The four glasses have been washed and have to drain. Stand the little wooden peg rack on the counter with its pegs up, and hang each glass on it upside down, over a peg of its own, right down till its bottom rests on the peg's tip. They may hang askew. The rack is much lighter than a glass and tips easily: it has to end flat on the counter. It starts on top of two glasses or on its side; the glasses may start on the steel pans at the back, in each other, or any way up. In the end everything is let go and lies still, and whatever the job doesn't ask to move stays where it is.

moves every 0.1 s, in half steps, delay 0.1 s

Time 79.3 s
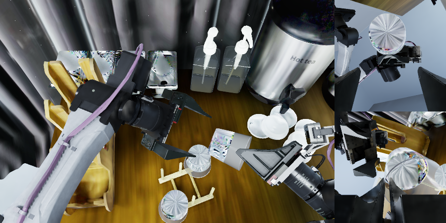C559 R540630304430496571531588536006 L520628310578562502537451579087

R504484496506502501495
R504488498
R502490500
R500490500
R500492500
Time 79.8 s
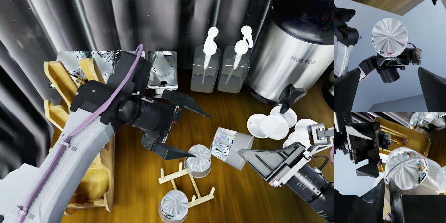C559 R541629303430494571531587538006 L520629310578563502537451579087

R500492500
R500492500
R500492500
R500492500
R500492500
R500492500
R500494500
R500496498
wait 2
L520514502
L540530504
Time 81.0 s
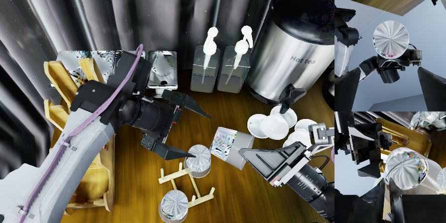C559 R541628303430493571531587539006 L520629311578562503537450578087

L558546504
L573556497492498503500
L565550494489496505500
L553544495489496505500
L546538499492494503500
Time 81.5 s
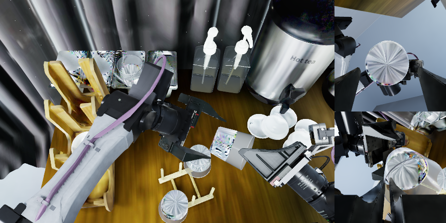C559 R541628303430493571531587539006 L530637312579562504537448577087

L532526497492496503500
L521520492491496505500
L513510493494498503500
L511504493
L511504493
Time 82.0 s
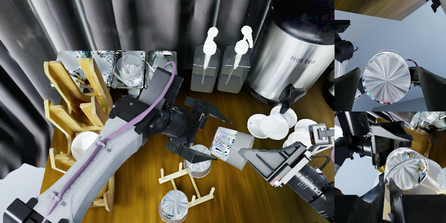C559 R541628303430493571531587539006 L534640313578562504536450579087

L511504493
L509502493496500502460
L504500496498500500460
L502498500500500500460
L502498500500500500460
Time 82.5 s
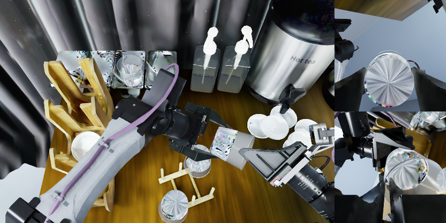C559 R541628303431493572531587539006 L535641312578563503536451579069

L502498500500500500460
R498502500500498500529
R498500500500498500529
R498502500500500500521 L502494500
R500508500 L500486498
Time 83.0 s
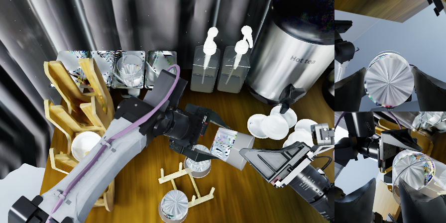C559 R541626302430491571531586541034 L535643312577564503537453580069

R500508502 L500486498
R500508502 L500486498
R500508502 L500486498
R517508494 L500486500
R536508485 L500486498
R556510479 L500486498
R565514474494492499500 L500488500
R561518496492486501540 L500492498508504501490
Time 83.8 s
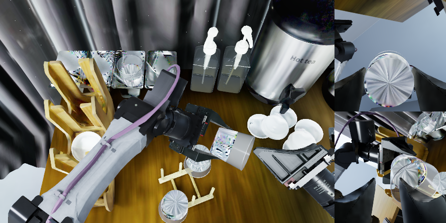C559 R550624302435488575534584542035 L535643312577564503537453580069

R549524515486480503540 L501496494516508506490
R528538521475480508535 L501498494516508506490
R525528535477486508514 L501504494521512510490
R526506547487490505507 L501506492525516513490
R532494561494496501500 L501508494529518515490
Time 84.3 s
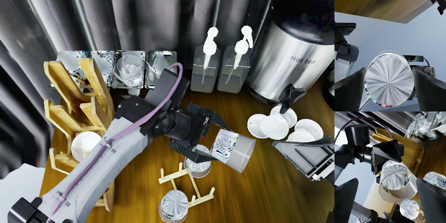C559 R560625307431491571532585542087 L535642310575566503541450576069

R539494570494498503500 L503516494530518517490
R541494574 L502524496532520519490
R538490568 L500528498530518521490
R536494564 L500530498534520523490
R534494560 L500534498538522526490
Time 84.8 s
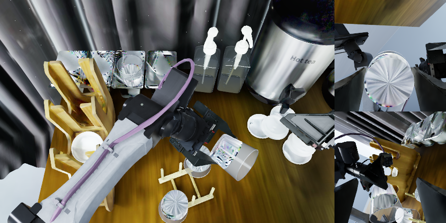C559 R567623322429492570530586540087 L536642307569572507554442561069

R524498541 L500536496541526528490
R514502521 L498538498543526530490
R507502507 L498536500543526530490
R505502507 L496536500543526532490
R505504507 L494532501545526533490
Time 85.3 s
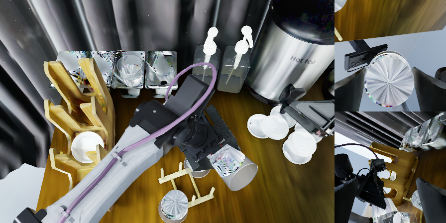C559 R570622328429492570530587540087 L537647304558580515573440533069

R505504507 L494532501545526533490
R506504505 L492530503547524533490
R504502502 L490528503547524533490
L488526503547524531490
L484526500547524533490
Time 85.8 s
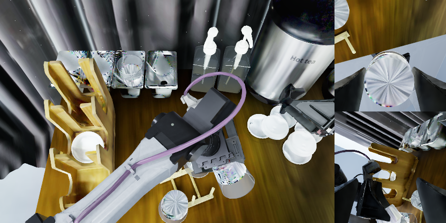C559 R571622328430492571530587539087 L538651302550583525585447507069

L478526498547524535490
L478518496549524533490
L476514498549522533490
L474514499549522533490
L474514501549522533490
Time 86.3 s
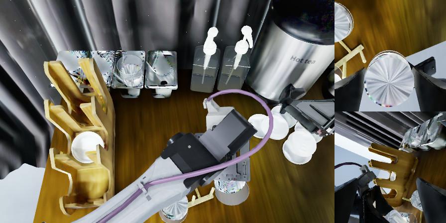C559 R571622328430492571530587539087 L539655299543582538590463479069

L472516501549520533490
L471510505537512528490
L471508505537512528490
L473506509540512526490
L471506505534510523490
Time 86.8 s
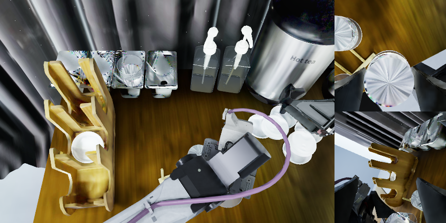C559 R571622328430492571530587539087 L539658297539578550589481459069

L471506505532510523490
L471504507532508521490
L473500509526504519490
L471498509519500516490
L473496511515496510490
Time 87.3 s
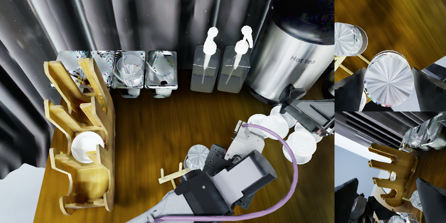C559 R571622328430492571530587539087 L539660296537574556586495450069

L475496512513496507490
L475496510511496507490
L477496510511496507490
L481496508510496505490
L487498505506496505490
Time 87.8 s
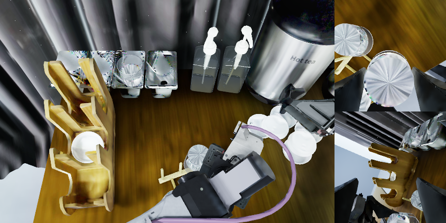C559 R571622328430492571530587539087 L537660297535572559587499450069

L494500503
hold
hold
hold
hold
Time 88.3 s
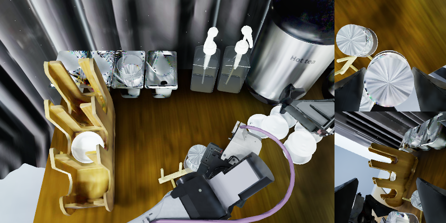C559 R571622328430492571530587539087 L536660297533572562587501451069

hold
hold
hold
L504512500502500496490
L506522503505500494490
L498546500
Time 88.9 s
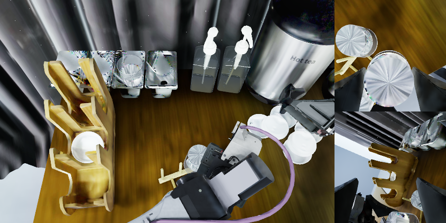C559 R571622328430492571530587539087 L536660298534571562587501451069

L488562495502500498490
L484566494
L482560494
L484548494
L488526497
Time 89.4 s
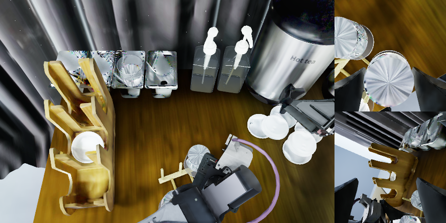C559 R571622328430492571530587539087 L536673297535569563587500451069

L492520499
L496520502
L494524501
L492526501
L492526501
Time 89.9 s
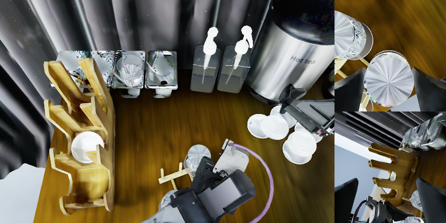C559 R571622328430492571530587539087 L535677297536569563587499451069

L494522501
L494524501
L496528504
L496530504
L494530501
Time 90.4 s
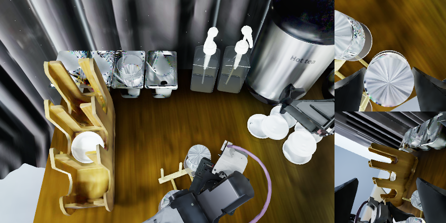C559 R571622328430492571530587539087 L535678297537568564587499451069

L492530501499498506490
L492530501497498506490
L494528501497498506490
L494528501497500506490
L494528501
L494524501
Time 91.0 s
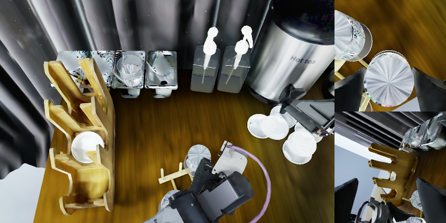C559 R571622328430492571530587539087 L535679297537568564587499451069

L494518501
L496510502
L498508502
L498508500
L496508500
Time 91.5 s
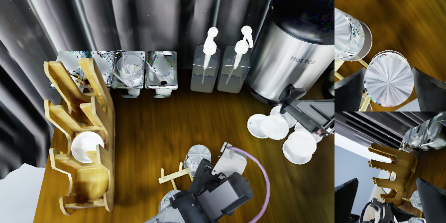C559 R571622328430492571530587539087 L535681297536568564587500451069

L498508500
L498508498
L498508498
L498508498
L498508498
L498506498
L498506498
L498506498500500502519
L496506500500500502519
L496506500500500502516
L502490500
L506482503
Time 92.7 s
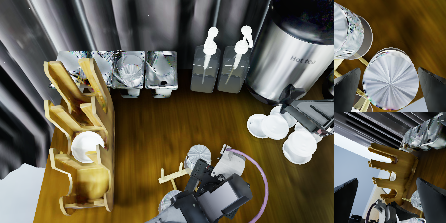C559 R571622328430492571530587539087 L534684297534570563587501451087

L504482502
L504482502
R481510510505502494500 L504470500
R460518522507502489500 L502458498
R441526532516504481500 L500438496503498494500
R432528540523508474500 L506414497505498490500
R437530544523512474500 L512402497507498487500
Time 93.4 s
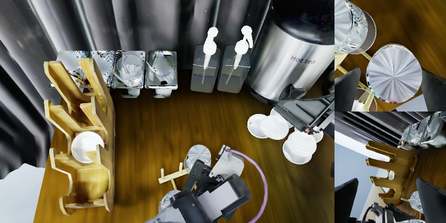C559 R564625331428494569532586540087 L532683295531572561587504451087

R441534548523514474500 L506400499510496481500
R441538550523514474500 L496408498510492479500
R439542550520514476500 L486412497510490479500
R439540550521514474500 L474422501512486477500
R439538552521514474500 L463432504515482473500
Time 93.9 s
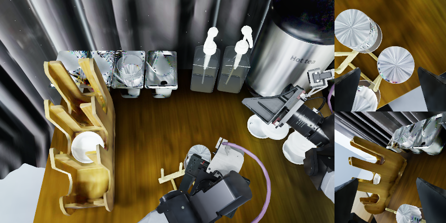C559 R549632338428497569544576549087 L530668295535566566588500453087

R439534552523514474500 L451446505514480475500
R439526552525514474500 L447454507514478475500
R439524550525514474500 L445456511514476475500
R439524550525514474500 L441456512514476475500
R437526550525512474500 L440456514514476475500
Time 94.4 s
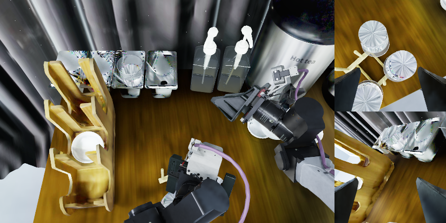C559 R534641346430500571555563554087 L522656296538551577592490462087

R437528550522512476500 L441456512515476473500
R437528548522512476500 L441458512513476475500
R435528546522512476500 L441458512513476475500
R433526546523512474500 L441458512515476473500
R435526546522512476500 L441460512514476475500
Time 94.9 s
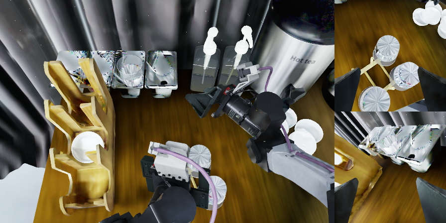C559 R519648354432502573565548559087 L512646298534536587594478472087

R435526546522510476500 L441462512513476475500
R433530546520510476500 L443462512513478475500
R434530542520510476500 L443464510513478475500
R432528541520510476500 L451470509510482479500
R432528541522510476500 L459478508508484483500
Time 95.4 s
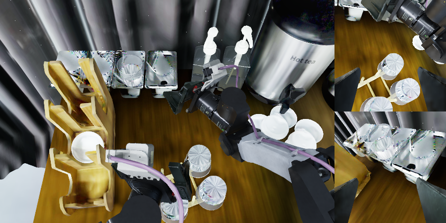C559 R504655363434504575572531561087 L501637301526520594592465482087

R432528541520508476500 L465484507508486485500
R434532538518508476500 L475492506503490490500
R441530532518508478500 L486498503501494494500
R449528527516508479500 L494504503
R458526522512506481500 L496504502
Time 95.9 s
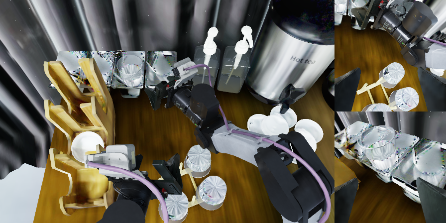C559 R491661371437503577577514562087 L496633302521514597591460486087

R468518515510506485500 L496504502
R473514511509504489500 L496504502
R473514507507504491500 L498504500
R473518505505502490500
R474518503503502490500
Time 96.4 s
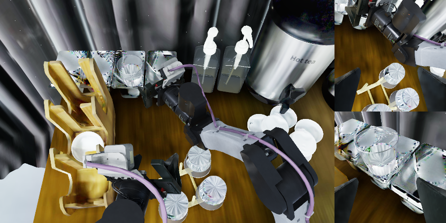C559 R486663375439503579579506561087 L496634302520515597590459487087

R476518504505502492500
R476516504505502492500
R476518502505502492500
R478512500503502494500
R482512496
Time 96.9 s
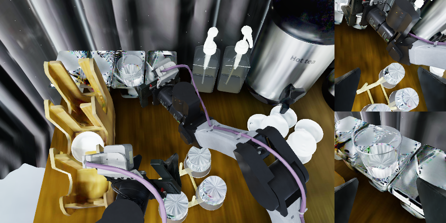C559 R483665377440504580580502560087 L496634302520515597590459487087

R486510495
R488510495
R488512495
R488512495
R490510495
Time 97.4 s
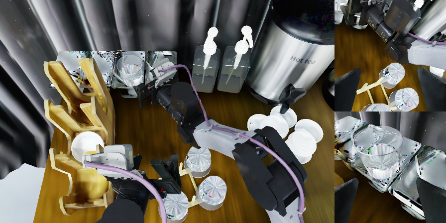C559 R482665377440504580580501560087 L496634302520515597590459487087

R494506495
R498500500
hold
hold
hold
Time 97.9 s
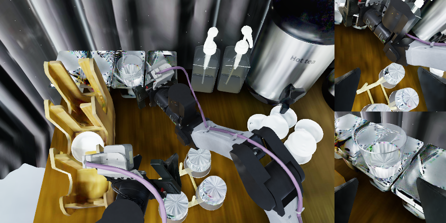C559 R481666376440504580580500560087 L496634302520515597590459487087

hold
R487502509502498500500
R474502520504498500500
R459508532506498501500
R454514538
R465514531
R473510528
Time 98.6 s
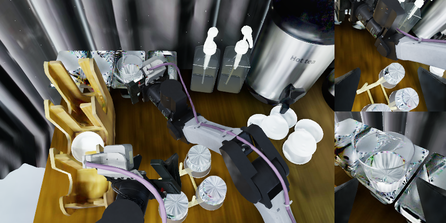C559 R474667382439502580580499561087 L496634302520515597590459487087

R479504528502502502500
R479502526
R484508521
R486510515
R491506507
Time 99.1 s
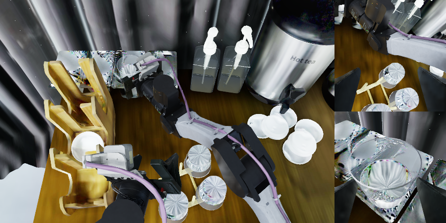C559 R470669388440501580580498560087 L496634302520515597590459487087

R491504507
R491504509
R489506511
R489510511
R491508509
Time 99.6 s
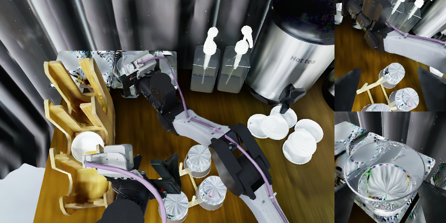C559 R468670390440501580580498560087 L496634302520515597590459487087

R496506504
hold
hold
hold
R498500500500500500460
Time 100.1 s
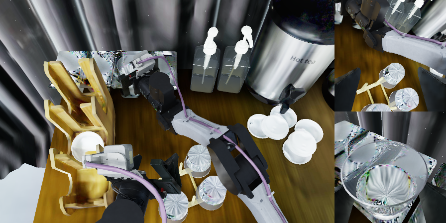C559 R467670391440501580580498560087 L496634302520515597590459487087

R498500500500500500460
R498500500500500500460
R500500500500500500460
R500500500500500500460
R500484498
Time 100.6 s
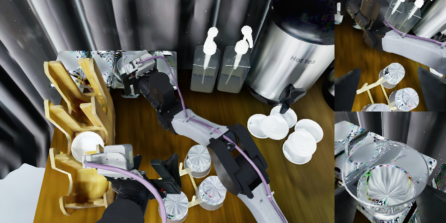C559 R467670391440501580580498560075 L496634302520515597590459487087

R500466498
R503446490494498503490
R508428481487498509490
R516422463476500516490
R521418450469500525490
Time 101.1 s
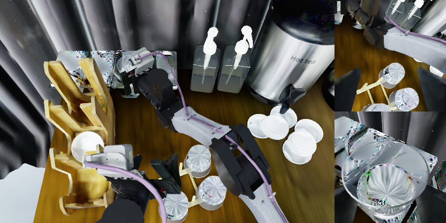C559 R468670390440508580580501560075 L496634302520515597590459487087

R526414440463500531490
R524410438462500534490
R524408436462500536490
R524404438462502538490
R526400436462500538490
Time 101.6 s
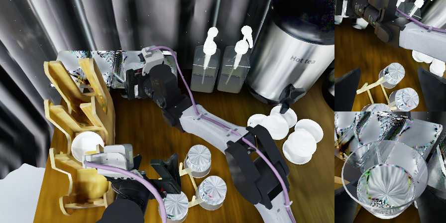C559 R473669380442527576581525553075 L496634302520515597590458487087

R526396438462500540490
R528396438464500541490
R528396438464502541490
R534402441462502540490
R536404443460504538490
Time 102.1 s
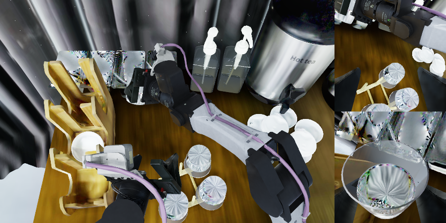C559 R476664367438541567577551539075 L496634302520515597590458487087

R536408441460502538490
R534408439460502538490
R532410437460502540490
R532412437460502538490
R533414435458502538490
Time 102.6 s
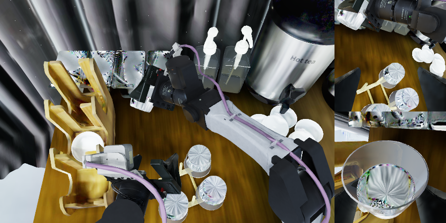C559 R481659357434552555569570516075 L496634302520515597590458487087

R533418433458500538490
R531418431458500538490
R531420429456500538490
R531420429456500538490
R531422429456500538490
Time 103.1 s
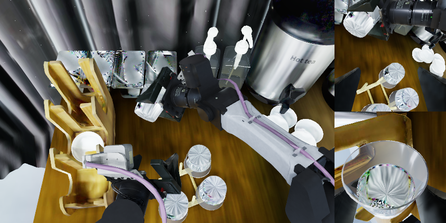C559 R486654346428556541558581490075 L496634302520515597590458487087

R531424427456500536490
R532426425454498536490
R532428423454498536490
R531430427456498534490
R526436440467498529490
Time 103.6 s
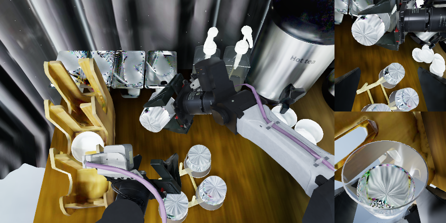C559 R491649336421555526545582464075 L496634302520515597590458487087

R523438446471498527490
R523442450475498526490
R523446450478498524490
R522446456480496522490
R520448462486496519490
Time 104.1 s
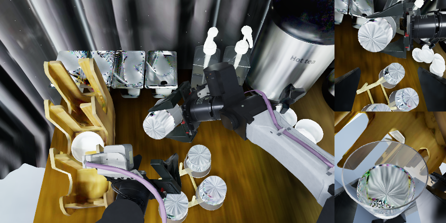C559 R494647329416552517537577448075 L496634302520515597590458487087

R520450464488496517490
R522452462488496517490
R522452462486496519490
R522454462486498519490
R519456466490498515490
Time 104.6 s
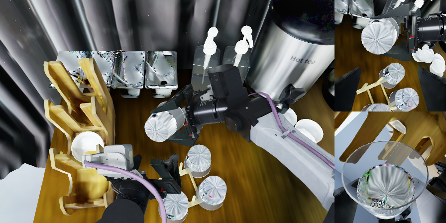C559 R495645326414549513533573441075 L496634302520515597590458487087

R517456472497496514490
R514456477501496512490
R514458479501496512490
R516458479501496512490
R516460479501496512490
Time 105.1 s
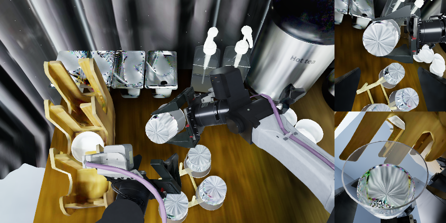C559 R495644325413548511532572438075 L496634302520515597590458487087

R512464481503496510490
R505478486501498506490
R503492494
hold
R500504502
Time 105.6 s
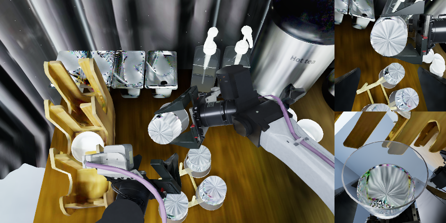C559 R497639322411544510529574439075 L496634302520515597590458487087

R500504502
hold
hold
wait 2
L502502516498502498500
L503502532498506498500
